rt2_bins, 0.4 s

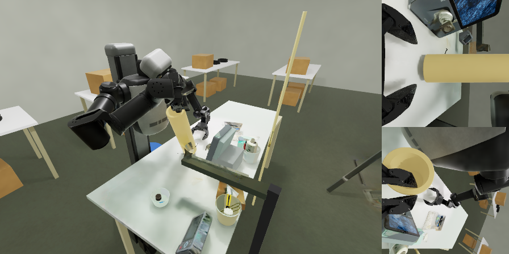R 228 53 419, -39 68 -62, 77 61 19, 17. L 139 298 66, 22 -91 -34, -97 -24 0, 92. Camera 806 -623 807, -54 69 -48, 79 61 -1

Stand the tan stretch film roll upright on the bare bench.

0 125 146 132 124 131 133 255 128 128 128 128 128 128 0
